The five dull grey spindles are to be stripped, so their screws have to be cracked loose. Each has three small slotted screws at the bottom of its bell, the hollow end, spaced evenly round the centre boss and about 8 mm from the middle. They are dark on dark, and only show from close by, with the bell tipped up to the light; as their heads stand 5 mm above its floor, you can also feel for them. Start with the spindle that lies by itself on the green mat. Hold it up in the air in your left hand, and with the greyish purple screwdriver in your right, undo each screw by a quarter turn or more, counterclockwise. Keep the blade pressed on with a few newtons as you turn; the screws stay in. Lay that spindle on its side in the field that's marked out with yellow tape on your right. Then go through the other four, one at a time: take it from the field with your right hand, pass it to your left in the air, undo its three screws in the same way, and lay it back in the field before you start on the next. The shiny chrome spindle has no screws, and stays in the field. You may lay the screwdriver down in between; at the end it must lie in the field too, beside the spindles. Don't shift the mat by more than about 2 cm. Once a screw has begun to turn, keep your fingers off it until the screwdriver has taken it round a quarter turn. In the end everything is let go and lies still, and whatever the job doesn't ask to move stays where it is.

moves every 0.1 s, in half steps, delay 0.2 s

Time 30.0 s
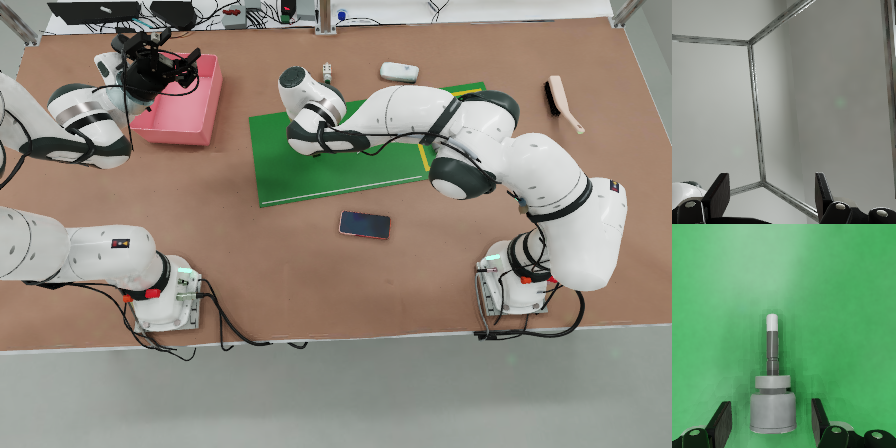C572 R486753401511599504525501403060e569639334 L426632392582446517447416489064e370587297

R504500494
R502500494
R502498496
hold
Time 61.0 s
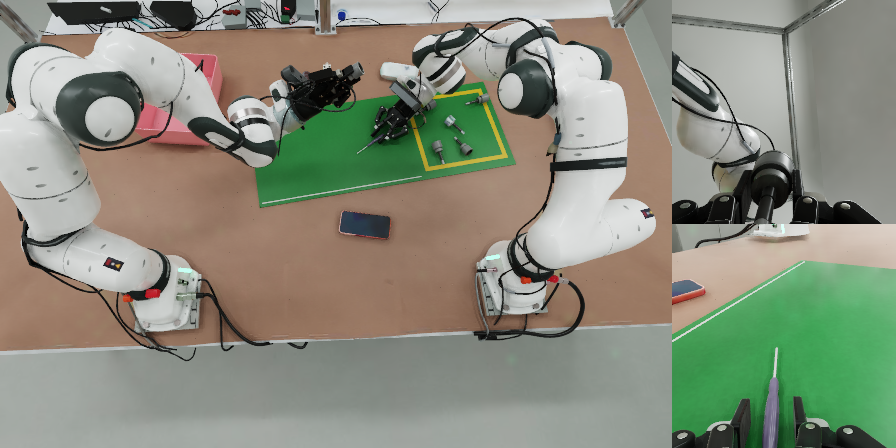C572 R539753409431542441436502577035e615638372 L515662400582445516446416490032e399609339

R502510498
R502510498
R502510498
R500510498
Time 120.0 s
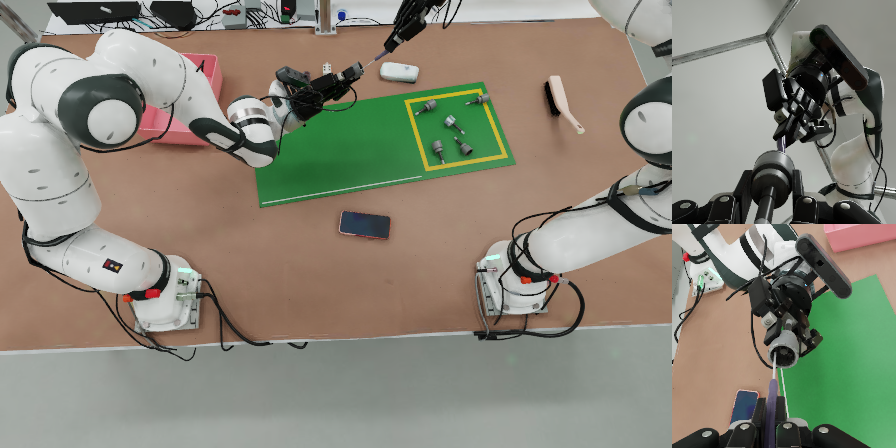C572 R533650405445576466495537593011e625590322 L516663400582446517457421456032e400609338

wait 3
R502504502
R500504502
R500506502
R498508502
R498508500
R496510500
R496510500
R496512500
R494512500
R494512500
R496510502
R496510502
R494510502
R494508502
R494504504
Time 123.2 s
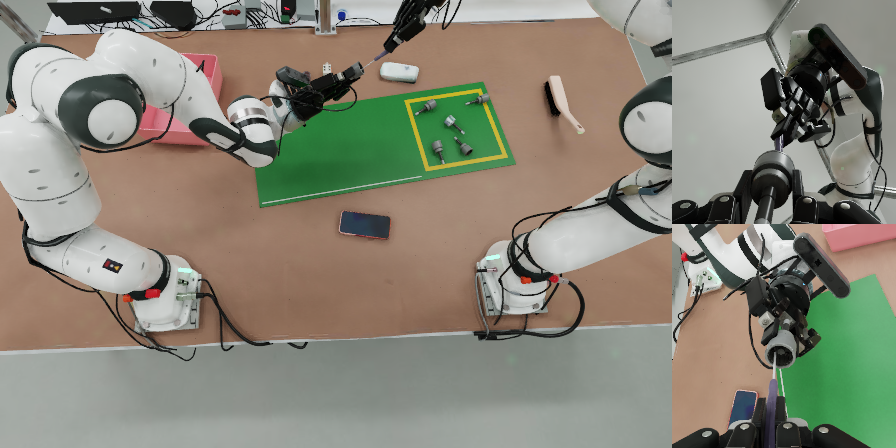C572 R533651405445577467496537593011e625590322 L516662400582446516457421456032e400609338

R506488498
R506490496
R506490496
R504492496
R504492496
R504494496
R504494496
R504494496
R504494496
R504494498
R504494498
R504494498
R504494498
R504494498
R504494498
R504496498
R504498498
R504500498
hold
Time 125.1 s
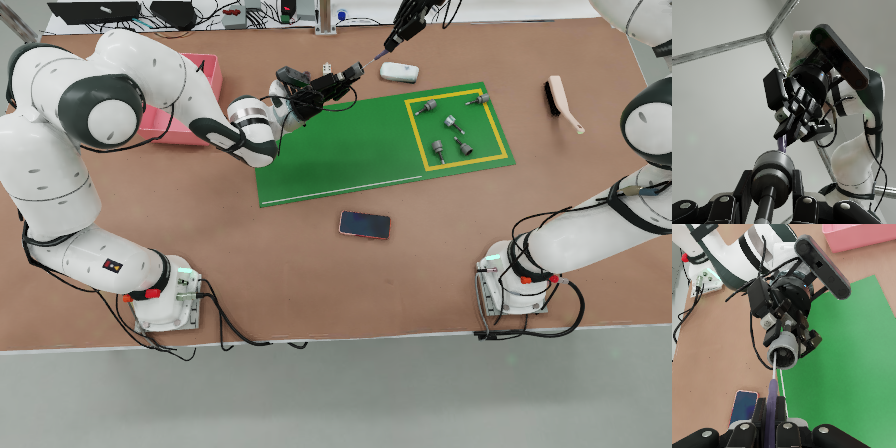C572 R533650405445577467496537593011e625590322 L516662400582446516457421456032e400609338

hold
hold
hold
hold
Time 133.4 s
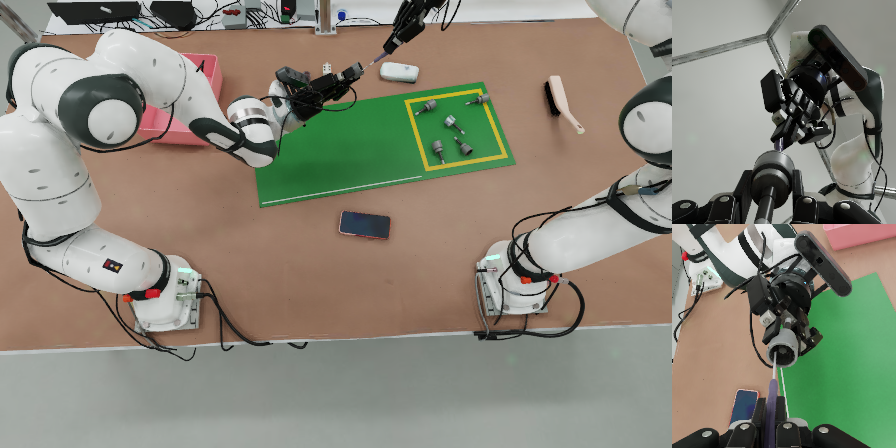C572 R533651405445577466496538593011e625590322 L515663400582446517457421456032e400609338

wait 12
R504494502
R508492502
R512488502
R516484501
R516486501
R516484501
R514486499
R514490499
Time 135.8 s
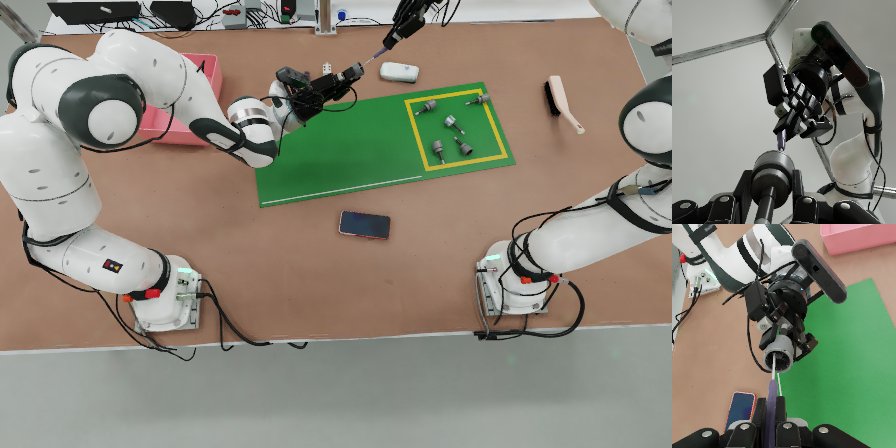C572 R532649406445577468495536593010e625590322 L516662400582446516457421456032e400609338

R510502492
R508502492
R508504492
R508504492
R508504492
R508504492
R508504492
R508504492
R508504492
R508504492
R508502494
R506502496
R504500498
hold
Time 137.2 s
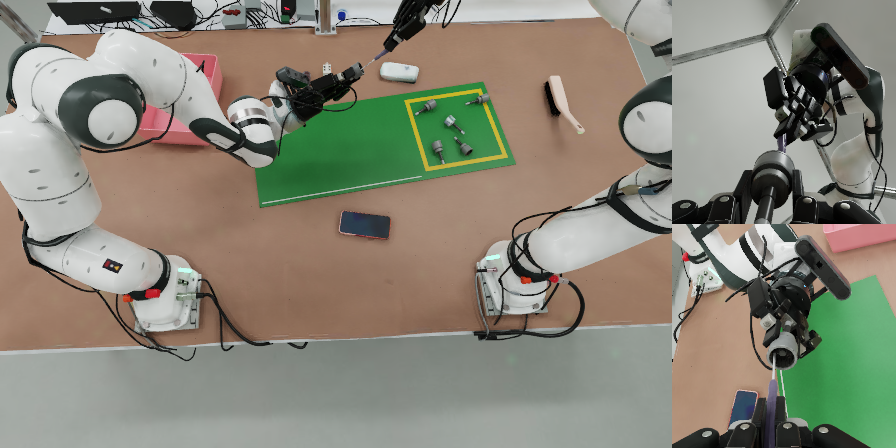C572 R533650405445577466495537593010e625590322 L516663400582446517457421456032e400609338

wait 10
R498498500
R498498502
R496500502
R496502502
R494504502
R494504502
R494506500
R492506500
R492508500
R492506502
R492506502
R494504504
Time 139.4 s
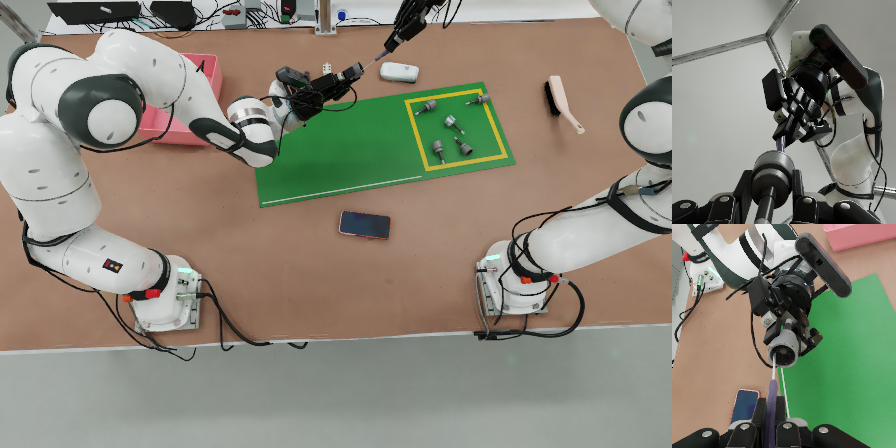C572 R533650404445577466496538593010e625590322 L516662400582446517457421456032e400609338

R494504504
R494504504
R494504504
R494504506
R496502506
R496502504
R498502504
R498502502
hold
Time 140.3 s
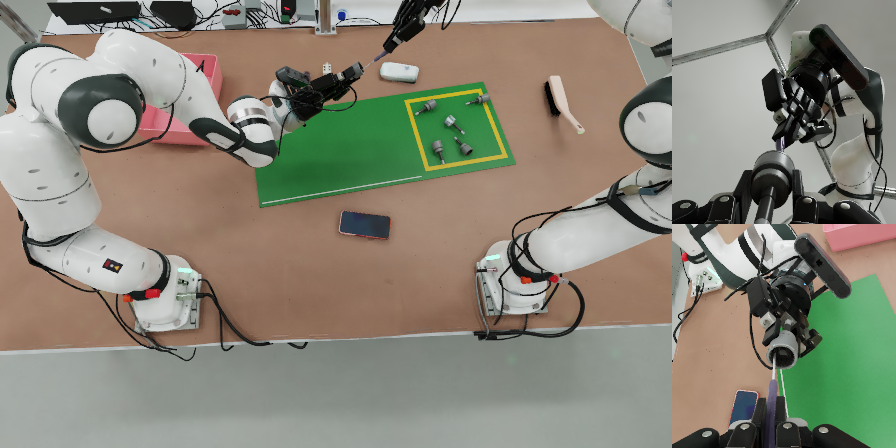C572 R533651405445577467496537593010e625590322 L516663400582446517457421456032e400609338

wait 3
R504496502
R508492502
R512488502
R516484505
R514482503
R512482501
R508482498500500502490
R508484496
R506486496
R504488496
R504488496500500504490
R504490494
R504492494
R506494494
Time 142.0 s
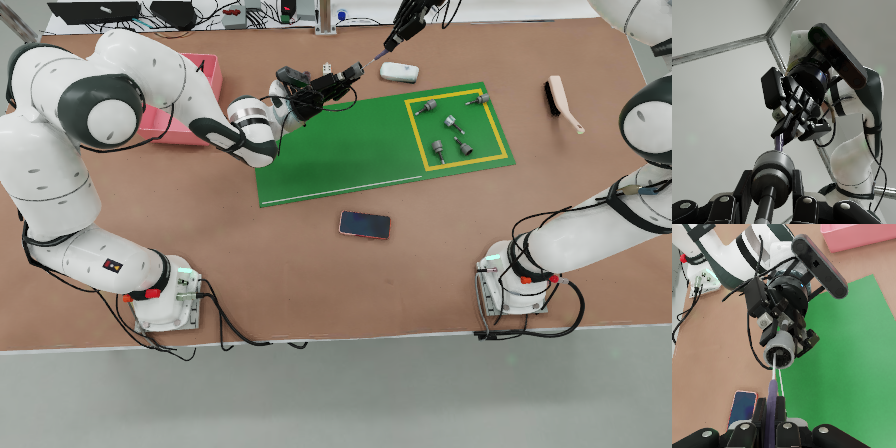C572 R533650405445576467496537593010e625590322 L516663400582446517457421456032e400609338

R506496494
R504496494
R504496494
R504496494
R504496494
R506496496
R506496496
R506496496
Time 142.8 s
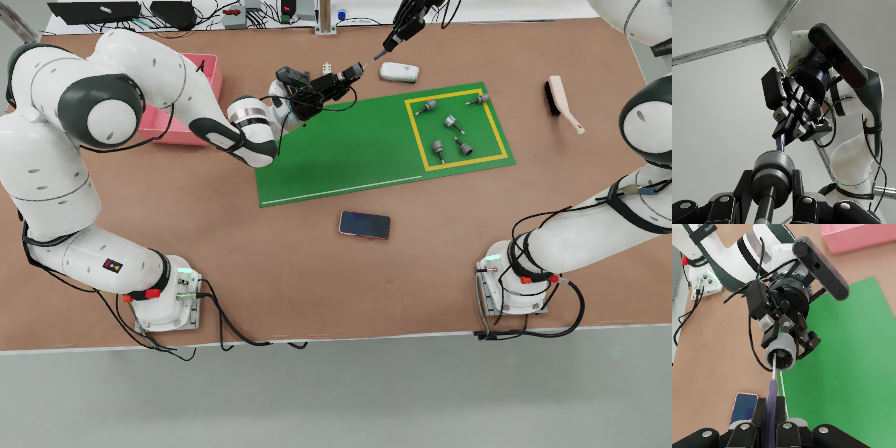C572 R532650405444576467496538592010e625590322 L516663400582446517457421456032e400609338

R506496496
R506498498
R504498500
hold
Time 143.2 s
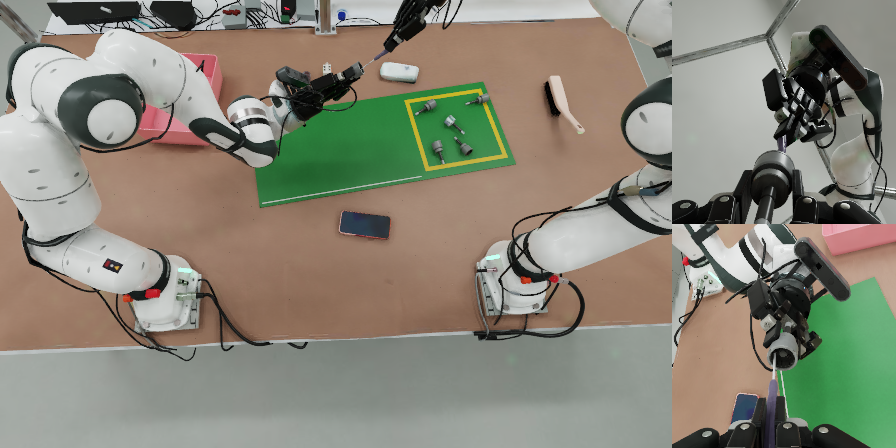C572 R533650405444576467496537593010e626590321 L516663400582446517457421456032e400609338

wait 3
R498502502
R496504502
R496504502
R496506502
R496506502
R494506502
R494506502
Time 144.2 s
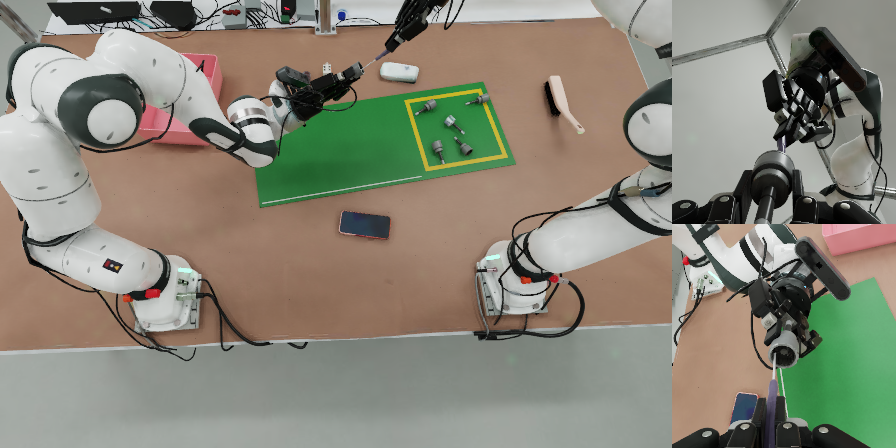C572 R534650405444576467496537593010e626589321 L516663400582446517457421456032e400609338

R492506502
R492506500
R492506500
R492504500
R492504502
R492502502
R494502502
R494502502
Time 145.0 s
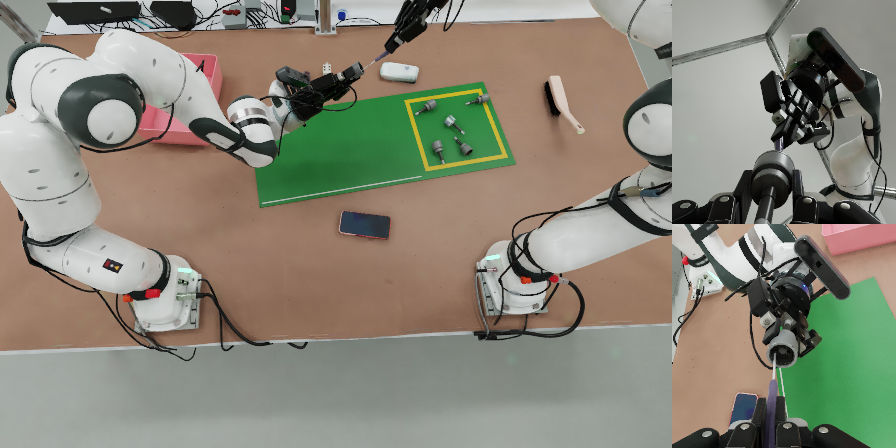C572 R533651404443576467496537593010e626589321 L516662400582446517457421456032e400609338

R496502502
R498502504
R498502504
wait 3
R498502502
R496502502
R496502502
R494504500
R494504500
R494504500
R492504500
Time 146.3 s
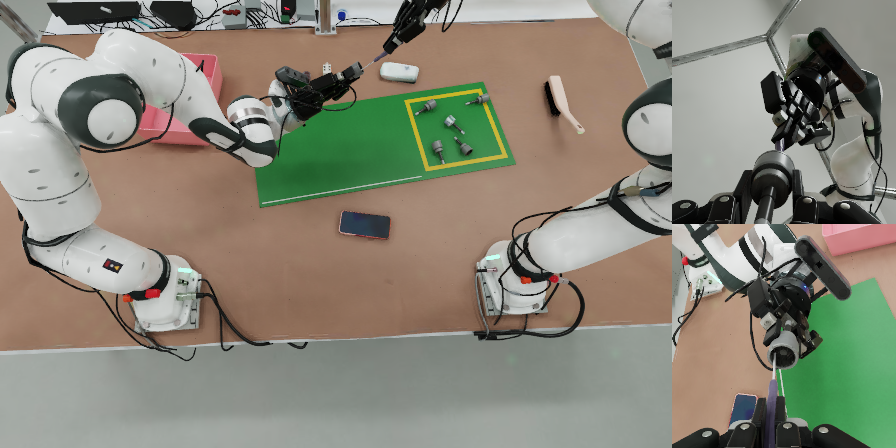C572 R532651404444576467496537593010e626589321 L515663400583446517457421456032e400609338

R492504500
R492504500
R492502500
R494502500
R494500500 L502496498
R494500500 L502496498
R494500500 L502496498
R494500500 L502496498
R494500500 L502496498
R504494502 L502498498
R516488505 L502498498
R522484505 L502498498
R528480505
R526480505
R522480501 L502504502
R518482501 L500506504
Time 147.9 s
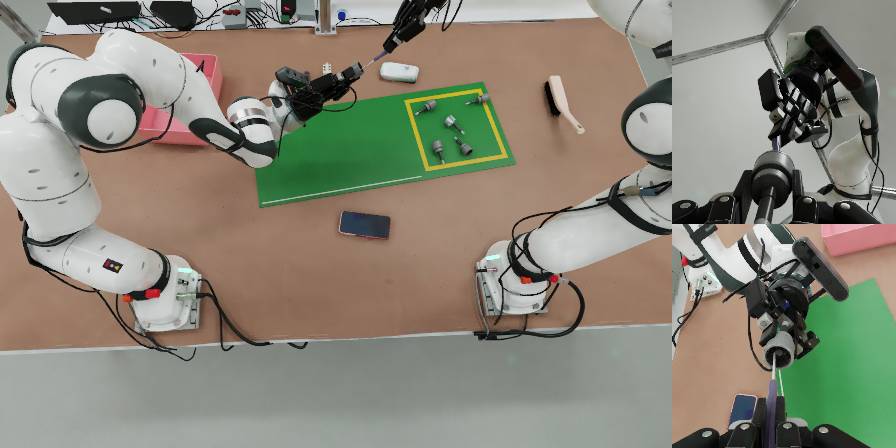C572 R533651405443576467496537593010e626590321 L515662400582445516456422456032e400609338

R514486501 L500508504
R512488501 L500508504
R508490500 L500508504
R508492498 L500508504
R506492498 L498506502
R506492498 L498504502
R506492498
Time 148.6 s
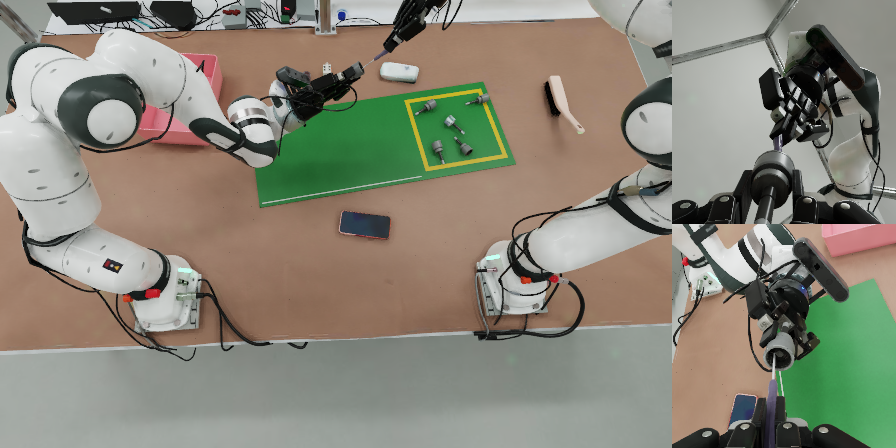C572 R533650405443576467496537593010e626590322 L516662400582446516457421456032e400609338

R506494498
R506494496
R506494498
R506494498
R506494498
R508494498
R508494498
R508494498
R508496498
R508496496
R508498496
R508498496
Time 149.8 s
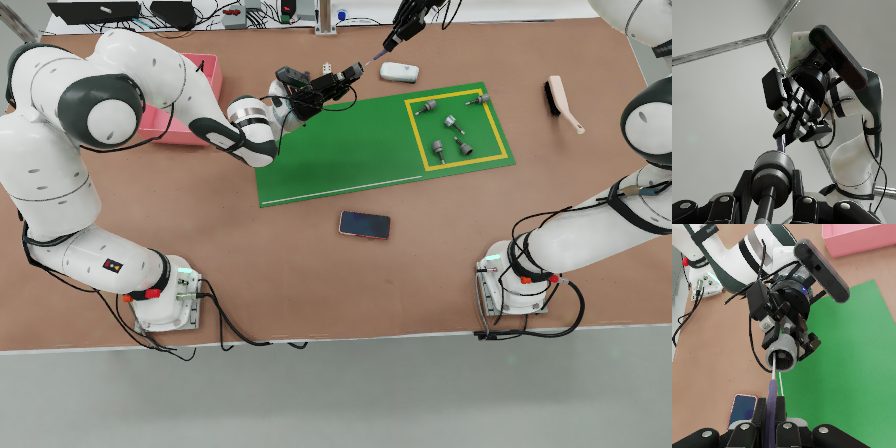C572 R532650405443576467495537593010e625590322 L516662400582446517457421456032e400609338

R508498496
R506498498
R504498498
hold
hold
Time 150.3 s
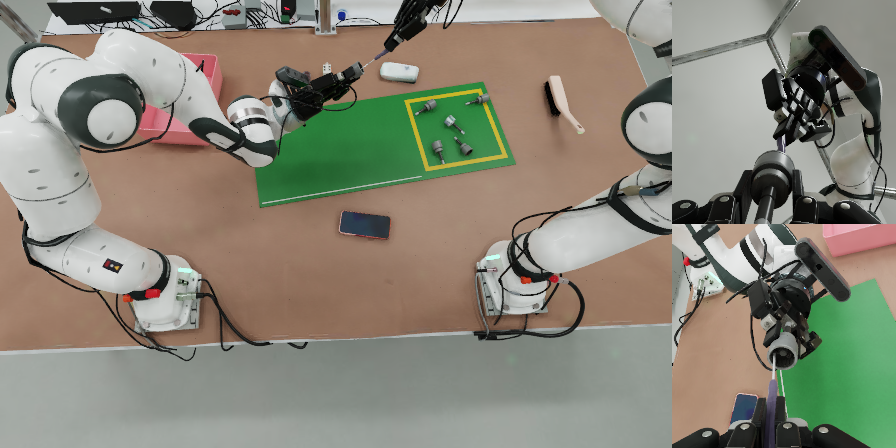C572 R533650405443575467495537593010e626590321 L516663400582446517457421456032e400609338

hold
R502504498
R502504498
R502504498
R502504498
R502504498
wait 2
R498504500
R496504500
R496504500
R494506500
R494506502
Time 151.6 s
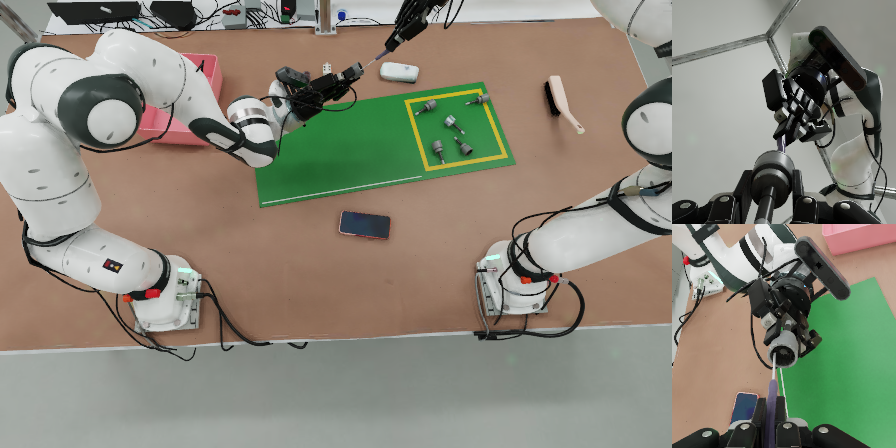C572 R533650405444576467496537593010e626589321 L516663400583446517457421456032e400609338

R494506502
R494506504
R494506504
R492506504
R492506504
R492506504
R494504506
R494504506
R494504506
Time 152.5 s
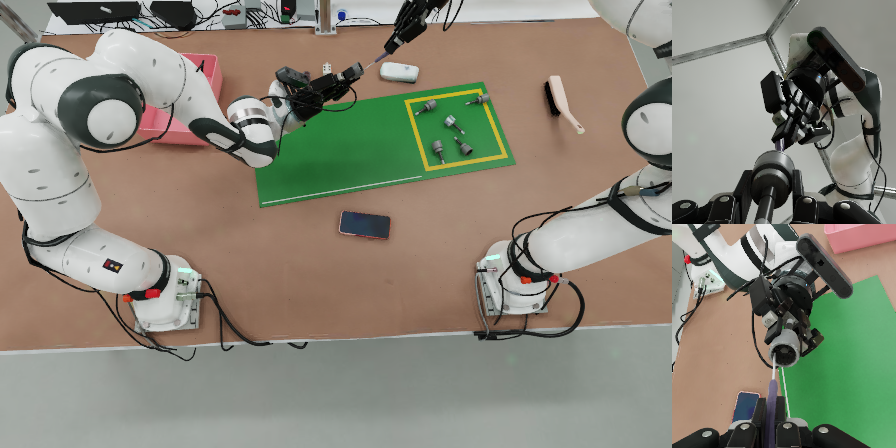C572 R533651404444576466495538592010e626589321 L516663400582446517457421456032e400609338

R494504506
R494504506
R496502504
R496502504
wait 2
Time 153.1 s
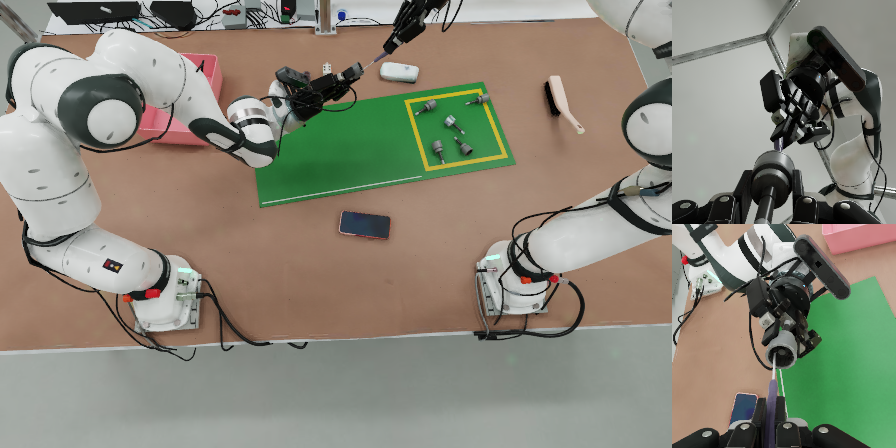C572 R533651404444576467496537593010e626590321 L515663400582446517457421456032e400609338

R496502502
R496502502
R494502500
R494504500
R492504500
R492504500
R492504500
R492504500
R492504500
R492504500
R492502500
R492502500 L502496500
R494500500 L504496500
R494500500 L504496500
R494500500 L504496500
R494500500 L504496500
R504494500 L504496500
R516486503 L504496500
R522482503 L504496500
R528478505 L504496500
R526478503 L504496500
R522476501
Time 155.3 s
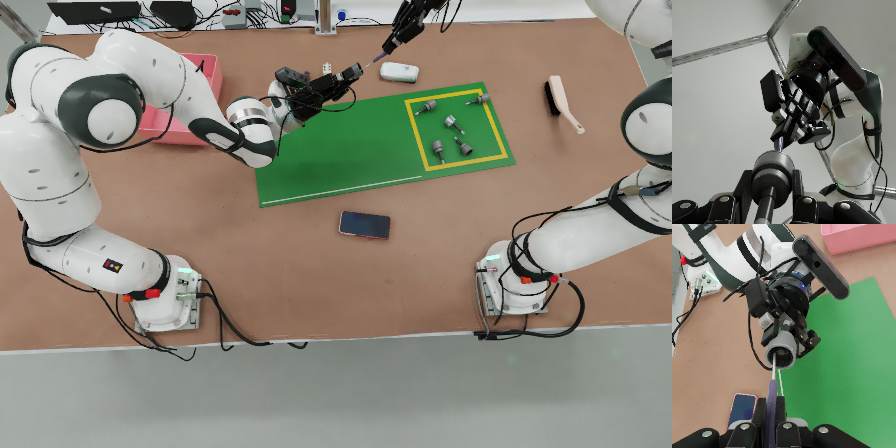C572 R532651405444576467496537593010e625590322 L515663400583446517457421456032e400609338

R516480499 L500504500
R512482497 L496508502
R508484496 L494512504
R506486496 L494512504
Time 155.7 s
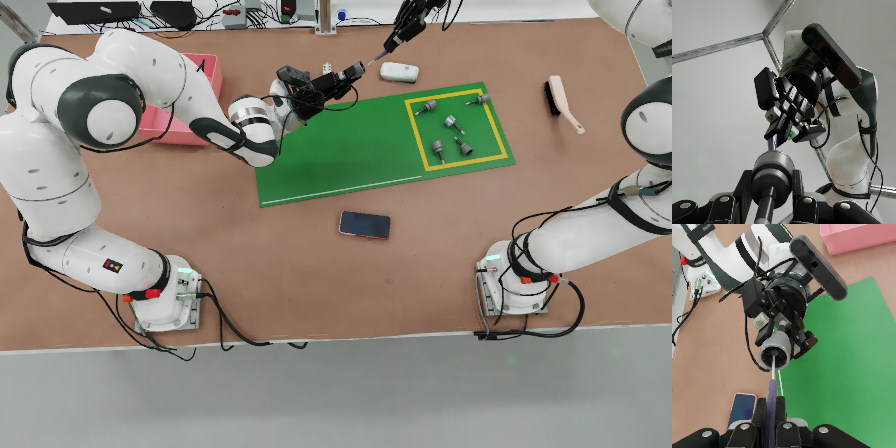C572 R533651405444576467496537593010e626590322 L516661399582445516456422456032e400609338

R506488496 L494512504
R506488496 L494512504
R506490498 L496512504
R508490498 L496510502
R508490498 L496508502
